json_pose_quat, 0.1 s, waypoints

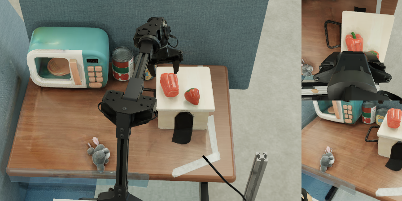R 369 -71 188, 3 -13 -99, 15 -98 14, 46. Camera -504 -103 1129, 63 5 -77, 8 -100 0
{"arm": {"position": [0.369, -0.071, 0.188], "rotation": [0.068, 0.995, 0.075, 0.008], "gripper": 0.046}}

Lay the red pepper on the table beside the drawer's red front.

{"arm": {"position": [0.368, -0.079, 0.185], "rotation": [0.056, 0.994, 0.097, 0.005], "gripper": 0.047}}
